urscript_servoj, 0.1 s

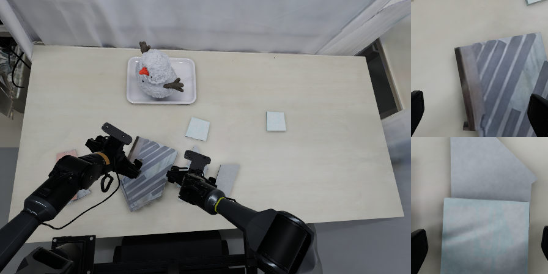R joints 55 109 -54 -20 38 88, 228 -63 40, 20 -7 -98, -31 -95 0, 99. L joints -28 84 -47 -7 33 12, 290 144 152, 35 -23 -91, -55 -84 0, 94. Camera 154 -1 871, 25 -13 -96, -1 -99 13
servoj([0.9562, 1.9085, -0.9486, -0.3516, 0.6585, 1.5430]) # right
rq_move(2) # right
servoj([-0.4844, 1.4699, -0.8153, -0.1300, 0.5708, 0.2145]) # left
rq_move(15) # left

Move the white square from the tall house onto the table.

servoj([0.9563, 1.9202, -0.9377, -0.3571, 0.6307, 1.5540]) # right
rq_move(15) # right
rq_move(10) # left
